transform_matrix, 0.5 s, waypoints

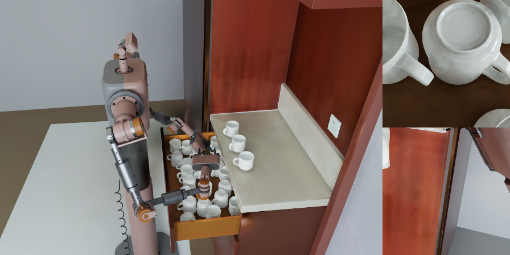R 410 -95 267, 23 97 -9, -97 22 -13, 78. L 452 37 135, 61 -17 -77, -27 -96 0, 78. Camera 111 -1554 1440, 12 82 -56, 99 -14 0
right matrix: 0.106 -0.967 0.232 0.410 -0.119 0.219 0.969 -0.095 -0.987 -0.131 -0.091 0.267; gripper: 0.078
left matrix: 0.743 -0.273 0.611 0.452 -0.211 -0.962 -0.173 0.037 0.635 -0.001 -0.772 0.135; gripper: 0.078

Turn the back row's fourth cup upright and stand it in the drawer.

right matrix: 0.106 -0.967 0.232 0.410 -0.118 0.220 0.968 -0.095 -0.987 -0.130 -0.091 0.267
left matrix: 0.733 -0.299 0.611 0.453 -0.236 -0.954 -0.184 0.027 0.638 -0.009 -0.770 0.138
